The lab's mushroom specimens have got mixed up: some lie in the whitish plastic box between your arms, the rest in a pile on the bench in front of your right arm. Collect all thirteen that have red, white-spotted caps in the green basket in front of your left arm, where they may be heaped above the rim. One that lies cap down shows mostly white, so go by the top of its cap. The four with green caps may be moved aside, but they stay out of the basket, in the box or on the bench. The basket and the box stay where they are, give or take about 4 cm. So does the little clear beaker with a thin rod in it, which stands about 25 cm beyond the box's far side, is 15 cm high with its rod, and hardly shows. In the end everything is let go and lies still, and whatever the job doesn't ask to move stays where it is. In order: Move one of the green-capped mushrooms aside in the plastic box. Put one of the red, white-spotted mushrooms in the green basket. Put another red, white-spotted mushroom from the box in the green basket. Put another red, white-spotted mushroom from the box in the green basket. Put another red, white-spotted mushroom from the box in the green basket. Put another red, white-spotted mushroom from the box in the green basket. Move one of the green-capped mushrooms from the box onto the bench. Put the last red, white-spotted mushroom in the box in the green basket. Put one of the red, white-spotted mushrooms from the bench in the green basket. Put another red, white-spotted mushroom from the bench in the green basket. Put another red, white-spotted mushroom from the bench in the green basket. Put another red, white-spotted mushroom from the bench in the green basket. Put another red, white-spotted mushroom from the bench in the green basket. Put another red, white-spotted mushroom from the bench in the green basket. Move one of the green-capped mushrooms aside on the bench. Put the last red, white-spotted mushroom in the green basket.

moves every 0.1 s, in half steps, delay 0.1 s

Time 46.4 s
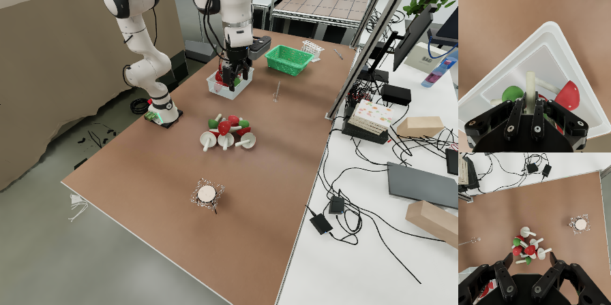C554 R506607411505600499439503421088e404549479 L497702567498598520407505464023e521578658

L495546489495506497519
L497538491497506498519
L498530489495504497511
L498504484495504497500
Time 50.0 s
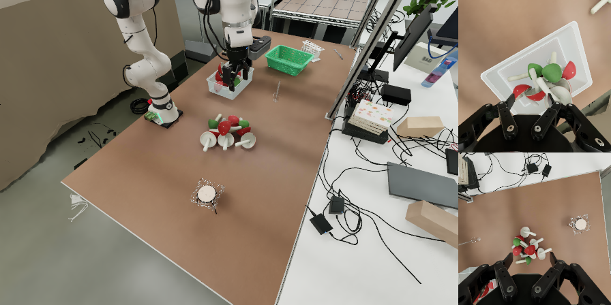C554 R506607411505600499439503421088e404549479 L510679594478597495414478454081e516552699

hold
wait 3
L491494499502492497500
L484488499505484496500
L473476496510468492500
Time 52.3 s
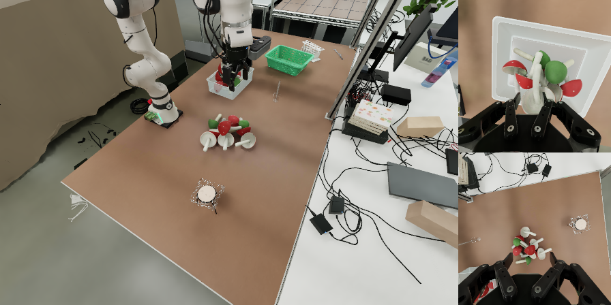C554 R506607411505600499439503421088e404549479 L491684594495599509463507407056e515555689

L503562495499496494500
L506546495500496493460
L507530493500496493460
L507518490500494493460
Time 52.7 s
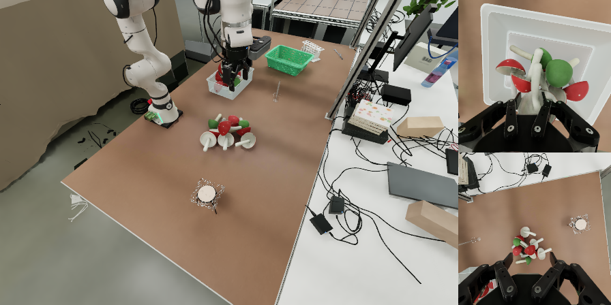C554 R506607411505600499439503421088e404549479 L490690595495599509463507407043e517557686

L508510488499494494460
L508510488499494494467
L510510490499496494477
L507488490499496494483
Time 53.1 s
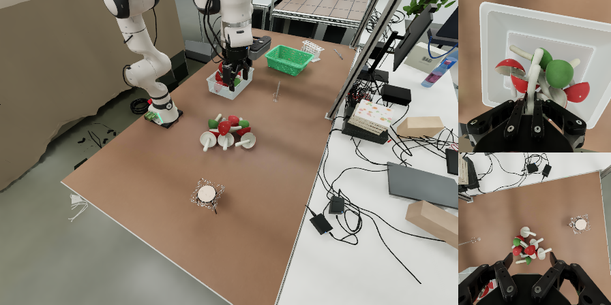C554 R506607411505600499439503421088e404549479 L491691594496600509464507407018e517557685

L506466492501498496483
L504436493501498498483
L506412499
L515390510
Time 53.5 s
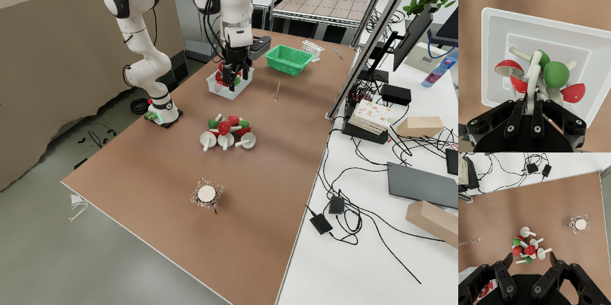C554 R506607411505600499439503421088e404549479 L491687592497600507465506406018e516556687

L524376521
L533392530
L540410534
L529442529505504503490
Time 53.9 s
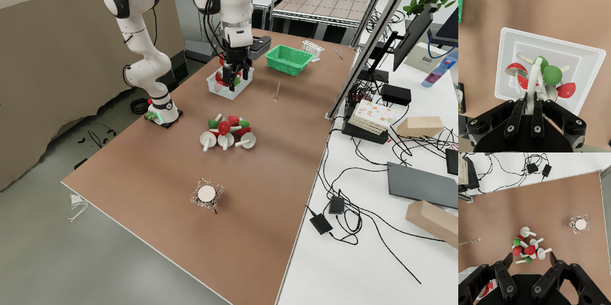C554 R506607411505600499439503421088e404549479 L495672593499600507468506406017e514553694

L515468527505504503490
L503486524505506503490
L499492523505506506490
L499492523505506506490
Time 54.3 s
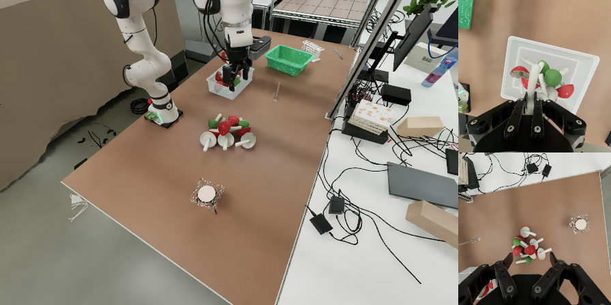C554 R506607411505600499439503421088e404549479 L497669593499600506468506406017e513552698

L497492522505504506490
L502492518505504503490
L501492513
L500494507
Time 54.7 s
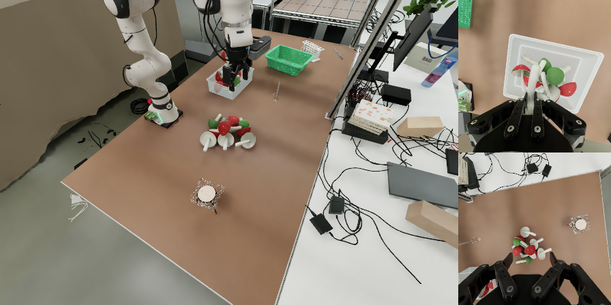C554 R506607411505600499439503421088e404549479 L497668595497600509466508406017e513552699

L498498503
hold
hold
hold
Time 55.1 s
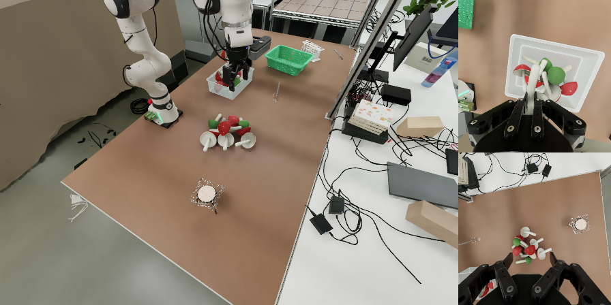C554 R506607411505600499439503421088e404549479 L497668596497600509465508407017e513552699

hold
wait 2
L515500506
L530502513
L552502526
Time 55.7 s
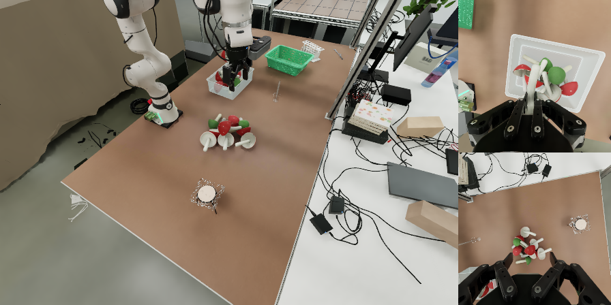C554 R506607411505600499439503421088e404549479 L498668596497600510465508407017e513552700

L571502538497500501490
L582500546
L588500548494500498490
L588500548492500497490
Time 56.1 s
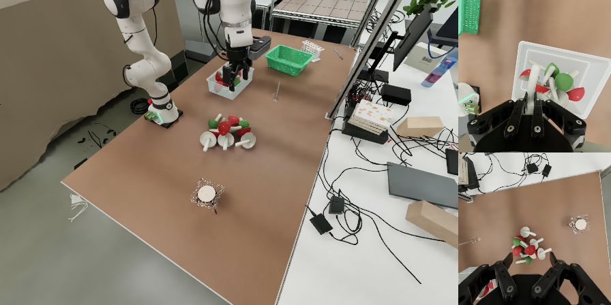C554 R506607411505600499439503421088e404549479 L509669602497599511466509407017e512551704

L586500544492500497490
L584502543489502498490
L586504541489502498490
L586504541489502498490
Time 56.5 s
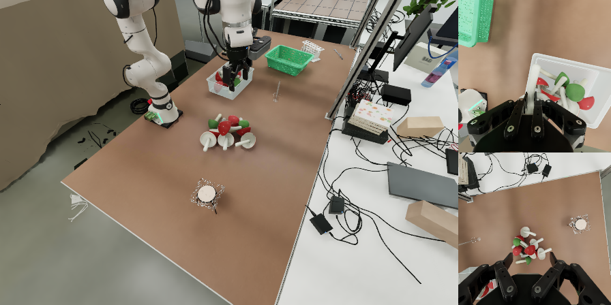C554 R506607411505600499439503421088e404549479 L522669610498599510466509406017e511550711

L586504541491500499490
L584504540491500499490
L584504540491500499490
L582504539491502499490
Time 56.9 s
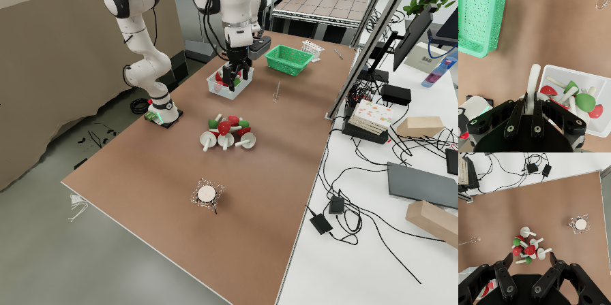C554 R506607411505600499439503421088e404549479 L535670617498600509466508406017e511550716

L585504538489502498490
L585506538489502498490
L587506540491502496490
L588506541493502496490
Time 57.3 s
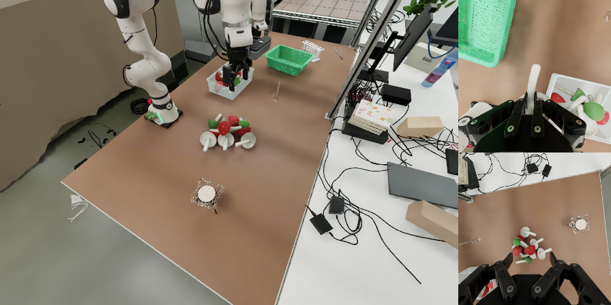C554 R506607411505600499439503421088e404549479 L547671624497600507467505406017e511550719

L590506539493502496490
L592506539495504494490
L594506540495504494490
L594508540495504494490
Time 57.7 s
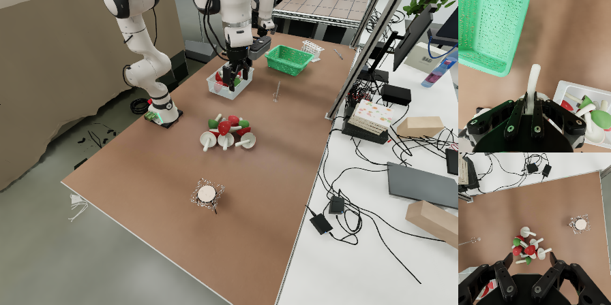C554 R506607411505600499439503421088e404549479 L559672630496600506467504406017e511549721

L594508540495504494490
L594508540495504494490
L594508540495504494490
L594510540495504494490
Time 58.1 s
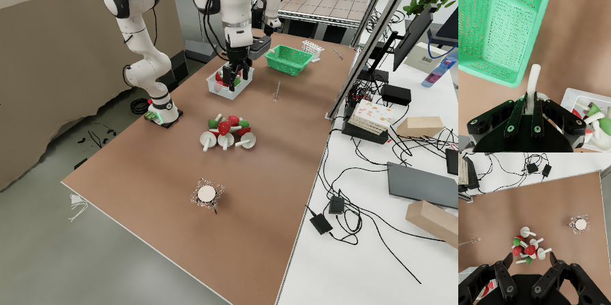C554 R506607411505600499439503421088e404549479 L572673637496600504467502406017e513549721

L595512538496504492490
L595516538497502493490
L597518539497502493490
L598522537498504496490
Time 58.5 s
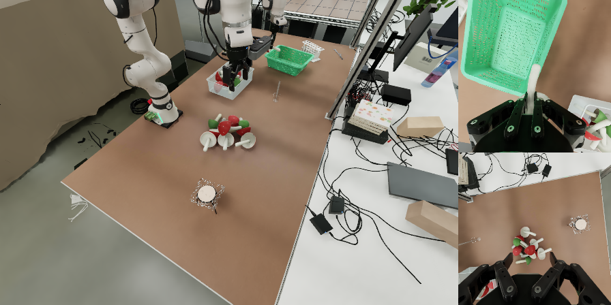C554 R506607411505600499439503421088e404549479 L584674645497600502467501406017e515549722

L599522536498504496490
L600534531499504494490
L599544529499504494490
L586564520501504496490
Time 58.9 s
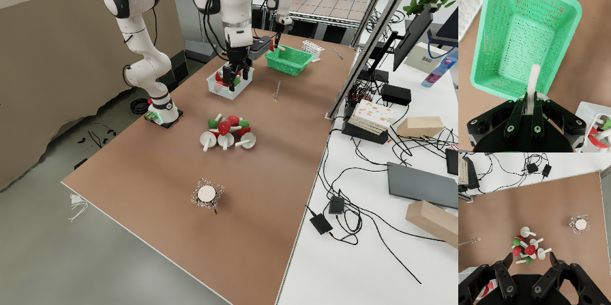C554 R506607411505600499439503421088e404549479 L595677651498600499467499406017e519549719

L572580515
L553594504
L539602495
L528606490
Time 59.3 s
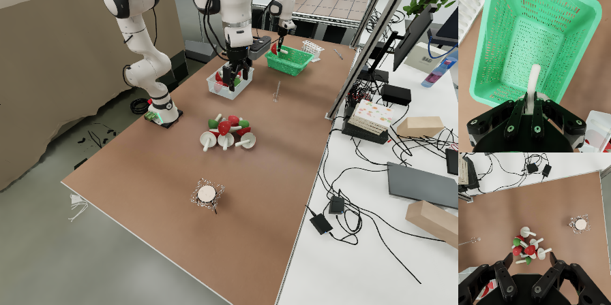C554 R506607411505600499439503421088e404549479 L602688655498600500466499406017e527551713

L523606491
L518594491
L516582491
L514568490
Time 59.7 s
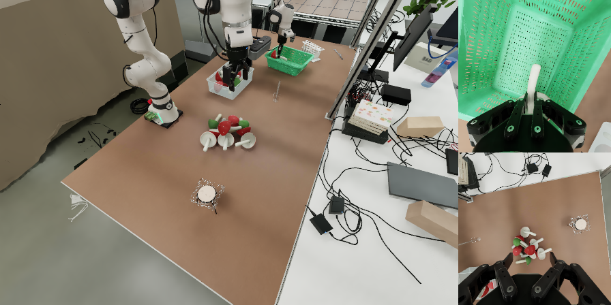C554 R506607411505600499439503421088e404549479 L603701655498600501466500406017e535553705

L514560490
L513542487498502496525
L513528487498502496525
L512516486498502496525
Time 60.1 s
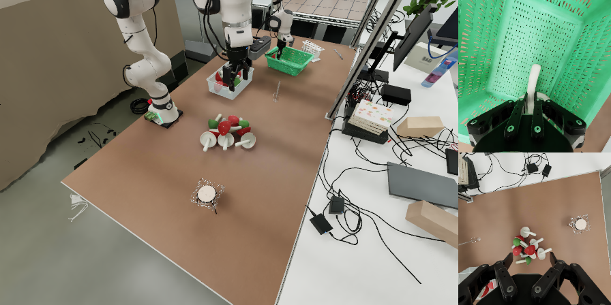C554 R506607411505600499439503421088e404549479 L603708655498600501466500406026e539555701

L512510486498502496516
L512484486499502497507
L508462488
L506428492
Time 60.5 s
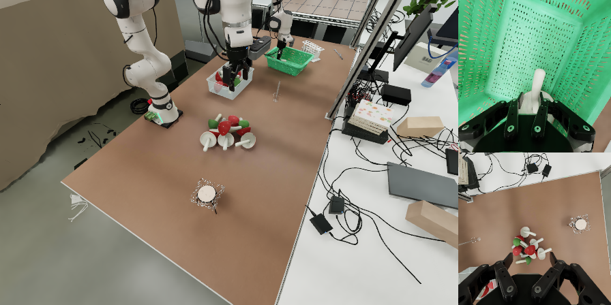C554 R506607411505600499439503421088e404549479 L604707654499600499466499406043e539555702

L501398498
L497364505
L497340512
L503338517502502501538
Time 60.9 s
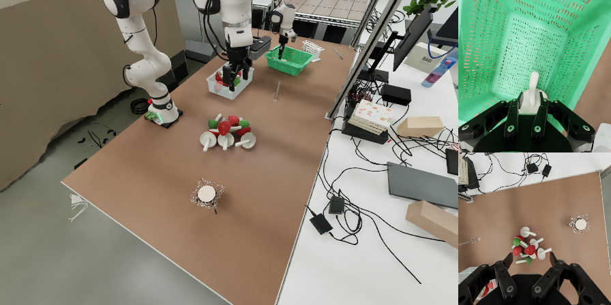C554 R506607411505600499439503421088e404549479 L605692651499600498464498407043e533552708

L511344522499508504538
L524368526495520511534
L534388528490532518525
L535416524489532519516
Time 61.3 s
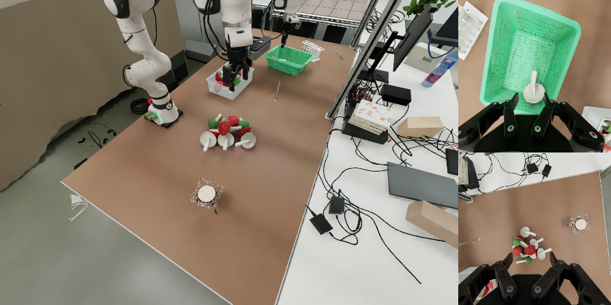C554 R506607411505600499439503421088e404549479 L608671653496600495456493410073e524550717

L533436520490530518507
L520462513495520514500
L512482508500512510500
L505496506503506507500
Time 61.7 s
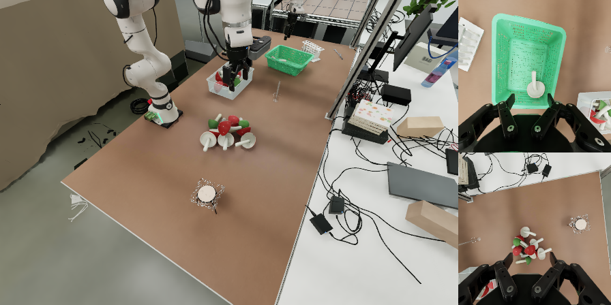C554 R506607411505600499439503421088e404549479 L612663654490599490446486417080e524550719

L503502507503502507500
L500502507504502505500
L500500507504500505500
L503498507
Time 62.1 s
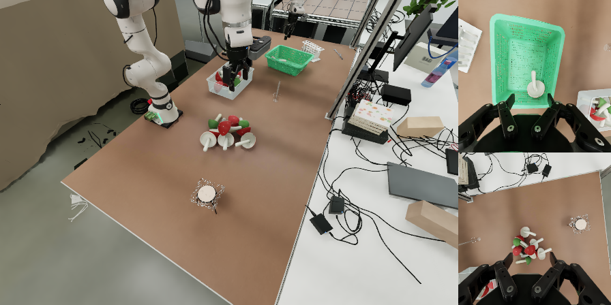C554 R506607411505600499439503421088e404549479 L612663654488599491445486417080e525550718

L503498507
L502500504
hold
hold
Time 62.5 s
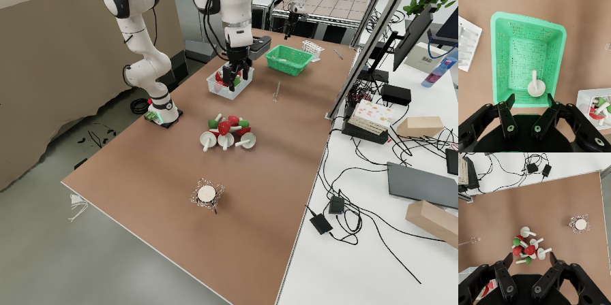C554 R506607411505600499439503421088e404549479 L613663655487599491446486417080e526550718

hold
hold
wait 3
L471504454497506501500e497500493
L383520338491518503500e492500473
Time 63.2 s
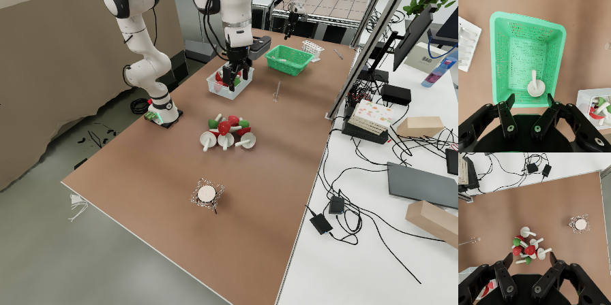C554 R506607411505600499439503421088e404549479 L612663654487599492445486417080e526550716

L240540210482532509500e483502447
L264542246484524509500e484502453
L336538343491512503500e488502468
L262550345490514508500e479502464
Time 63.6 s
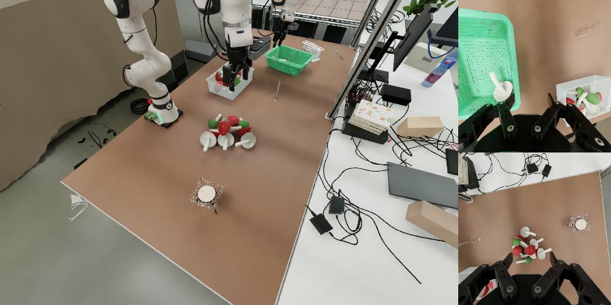C554 R506607411505600499439503421088e404549479 L578667618480597489433478429080e523550711

L328534398488506507500e480502479
L186550369488514514500e461502469
L262540413492508509500e469502479
L209548433494510513500e461502479
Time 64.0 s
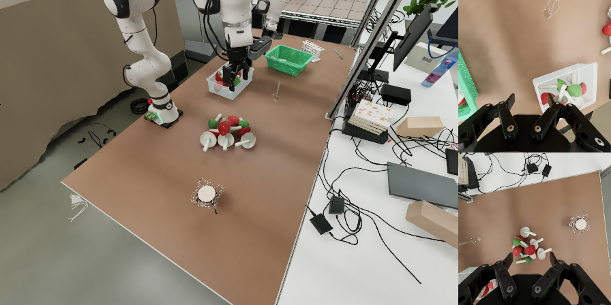C554 R506607411505600499439503421088e404549479 L541672600472595487427470438080e520551706

L262542466496506509500e467502485
L343532485496500507500e477502491
L427520497497494501500
L490510500497490501500
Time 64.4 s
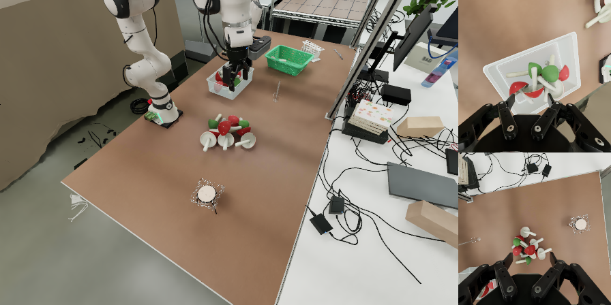C554 R506607411505600499439503421088e404549479 L509676596467594489424467444080e516551703

L513506499498488499500
L513506499497488498500
L510506500497490498500
L506506502498492499500
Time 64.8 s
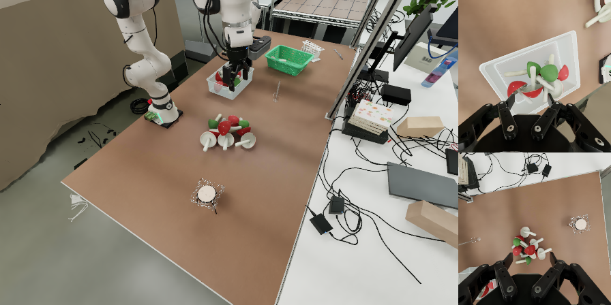C554 R506607411505600499439503421088e404549479 L511677595467594488426467442080e516551703

L502504504
hold
hold
L497496501
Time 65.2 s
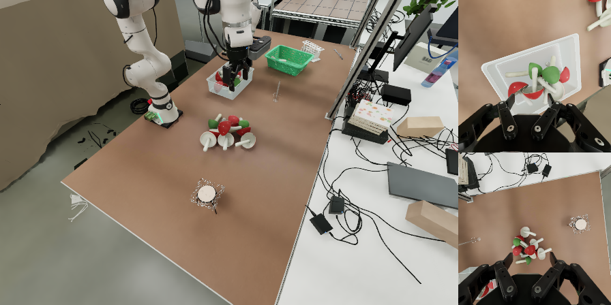C554 R506607411505600499439503421088e404549479 L511678595468594487427467440080e516551703

L497496501
L499496502
L502496501
hold
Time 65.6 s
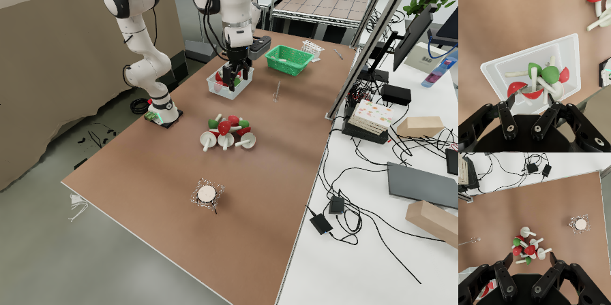C554 R506607411505600499439503421088e404549479 L511677595468594487427467440080e516551703

hold
hold
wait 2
L505510489501500503469
L513518477501500503469
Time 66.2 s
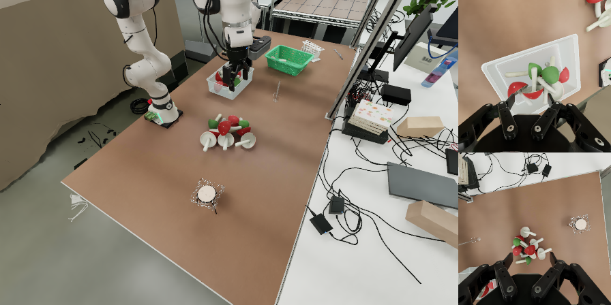C554 R506607411505600499439503421088e404549479 L511677595468594486427467440077e516551703

L524534458504500505472
L533550438504502508482
L528570427504502508492
L521586427503504507500
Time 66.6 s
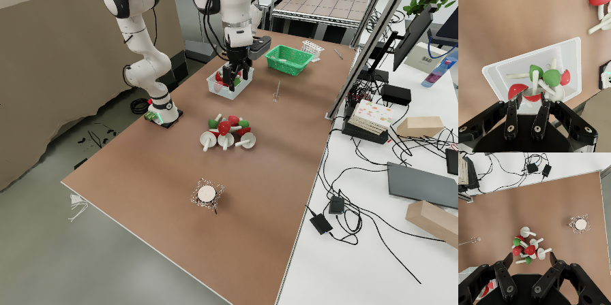C554 R506607411505600499439503421088e404549479 L514681592466593487429466438049e518553698

L507590440502506504500
L495586453501506503500
L487576462499506502500
L479570467497506501500
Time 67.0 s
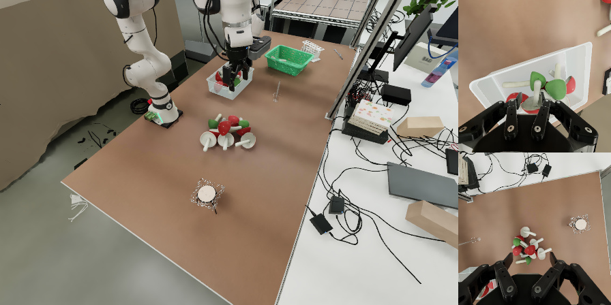C554 R506607411505600499439503421088e404549479 L515692587465593489430467437049e522556687

L478562468496506502500
L477560470496506502500
L485546473496506502460
L492532476497506501460
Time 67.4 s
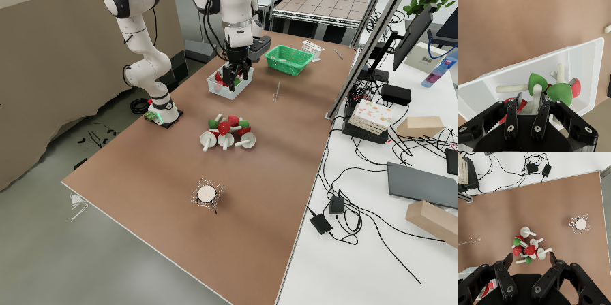C554 R506607411505600499439503421088e404549479 L512699586465593489430466437046e523559682

L497522476497506501460
L500514478497506501464
L501514481497506501474
L500516486497506501480
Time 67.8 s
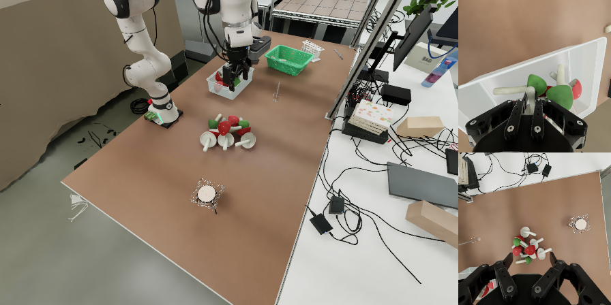C554 R506607411505600499439503421088e404549479 L511699585465593489430466438020e524560680

L501496488497506501480
L501476491499504502481
L501450491
L501424496
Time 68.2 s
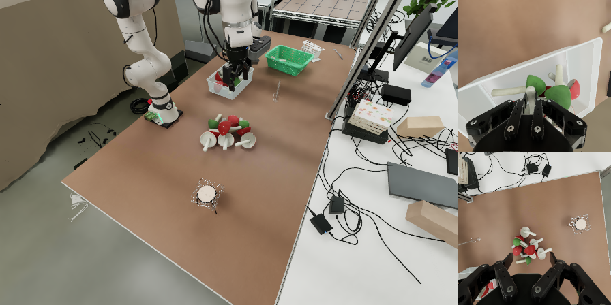C554 R506607411505600499439503421088e404549479 L511698583465593488429465439020e523559681

L502396501
L503376509
L515366520
L527362531507498497490
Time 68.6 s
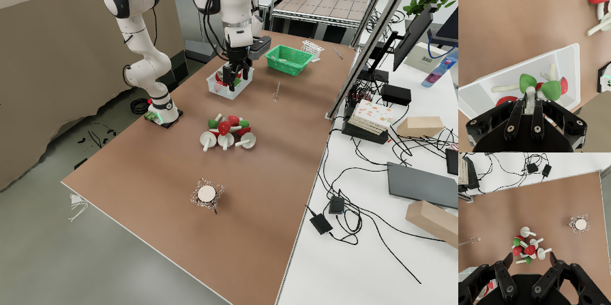C554 R506607411505600499439503421088e404549479 L511684581463592486428463441020e522556687

L537384537507498497490
L544406542507498497490
L533444537507498497490
L522472532508498498490
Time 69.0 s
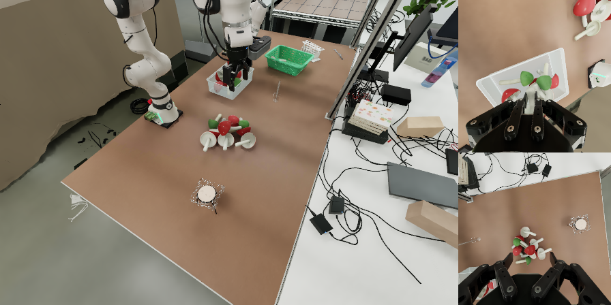C554 R506607411505600499439503421088e404549479 L515669583463592486428462442020e519553696

L511490527508498498490
L506498523508498498490
L506498523508498498490
L506498523508498498490
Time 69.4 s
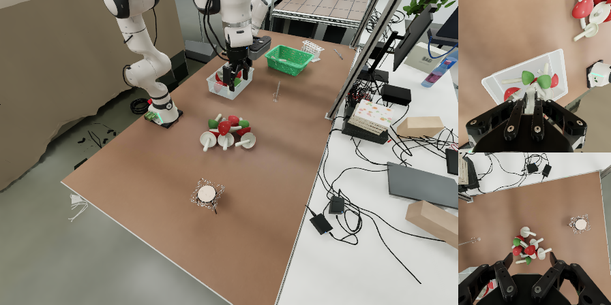C554 R506607411505600499439503421088e404549479 L516668584463592486428463441020e519552698

L506496519507498497490
L505494513
L503494509
L501496506
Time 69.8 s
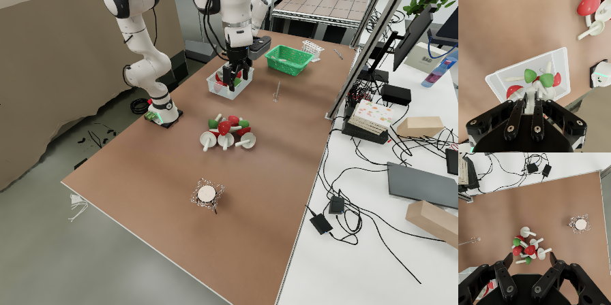C554 R506607411505600499439503421088e404549479 L517668586464593489428465440020e519552699

hold
hold
hold
hold
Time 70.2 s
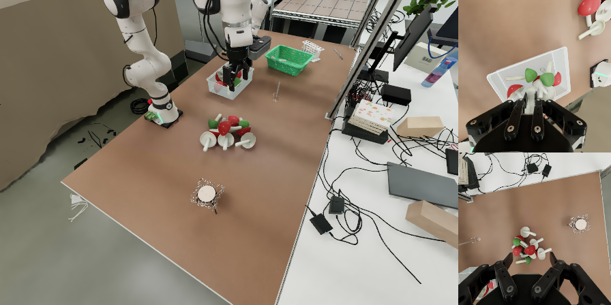C554 R506607411505600499439503421088e404549479 L517667587465593489428466439020e519552700

hold
L513500506
L526498515501498498490
L548496533502496497490
L563494543502496494490
L573492552502496494490
L576492556502496494490
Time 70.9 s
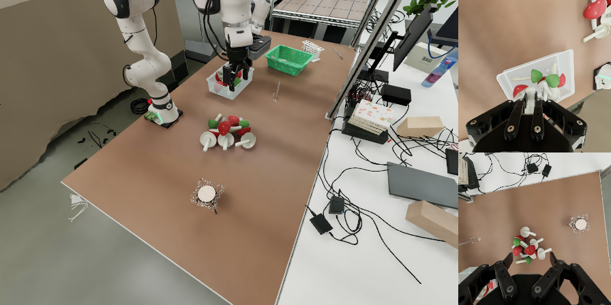C554 R506607411505600499439503421088e404549479 L525667591467594490429468436020e519551702

L574492558502498494490
L574492558502500494490
L573492557500502493490
L574492555500502493490
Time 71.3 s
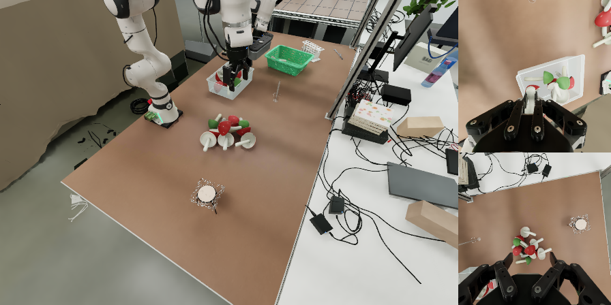C554 R506607411505600499439503421088e404549479 L537666600471595491431473433020e519550707

L574494555500502493490
L572494554500502493490
L572494554502502494490
L573494552502502494490
